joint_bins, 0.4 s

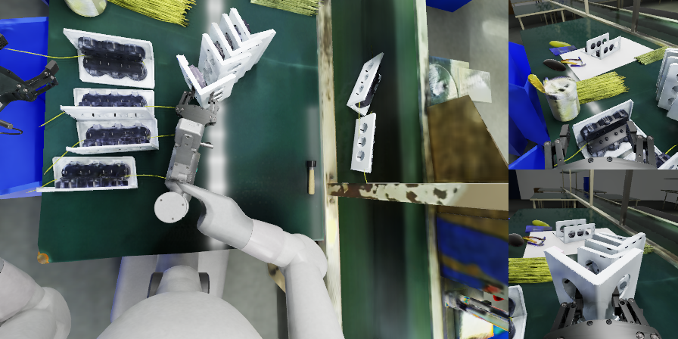R joints 32 10 -73 -97 36 11 -79, 502 24 163, 99 -9 -5, -8 -99 9, 33. L joints 3 13 -30 -126 0 49 -48, 466 312 229, 93 -26 -25, -28 -96 -3, 70. Camera 297 37 701, 9 -28 -96, 13 -95 29

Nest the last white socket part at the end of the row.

123 121 136 134 125 132 129 1 128 128 128 128 128 128 128 255
